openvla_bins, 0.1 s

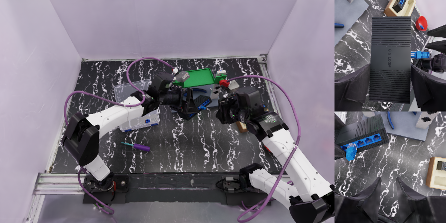R 221 7 836, -33 -25 91, 92 -32 24, 27. L 100 -18 872, 84 1 55, 53 23 -81, 67. Camera 939, -2 -51 -86

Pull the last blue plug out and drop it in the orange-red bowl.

124 128 125 130 125 122 77 128 128 128 128 128 128 148
